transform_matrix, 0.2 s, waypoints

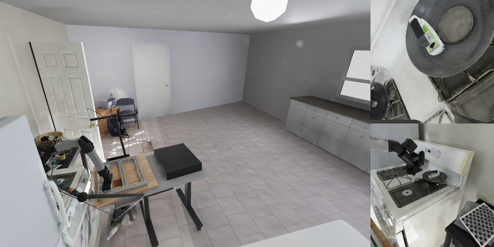R 489 36 131, 66 14 -74, -52 -61 -59, 73. Camera -344 1457 1047, -23 -90 -38, -97 25 0
matrix: 0.536 -0.524 0.661 0.489 -0.777 -0.613 0.143 0.036 0.331 -0.590 -0.736 0.131; gripper: 0.073

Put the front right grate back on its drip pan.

matrix: 0.788 -0.181 0.588 0.445 -0.392 -0.885 0.253 0.088 0.475 -0.430 -0.768 0.130
